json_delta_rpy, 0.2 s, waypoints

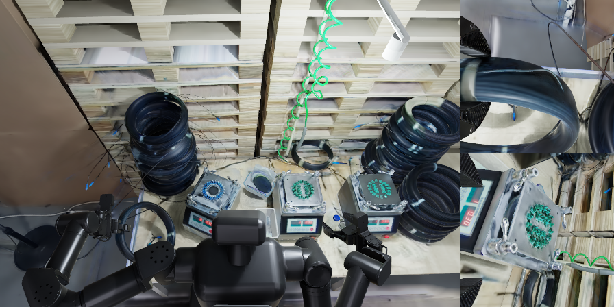R 264 -439 331, 75 31 -58, 37 -93 -2, 105. L 238 529 285, 26 4 -97, 7 -100 -2, 54. Camera -197 29 1518, 57 -1 -82, -1 -100 0

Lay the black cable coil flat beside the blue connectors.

{"left": {"position": {"x": -10.1, "y": -7.1, "z": -24.4}, "rotation": {"roll": -1.6, "pitch": 0.2, "yaw": 9.4}, "grip": 0.12}}
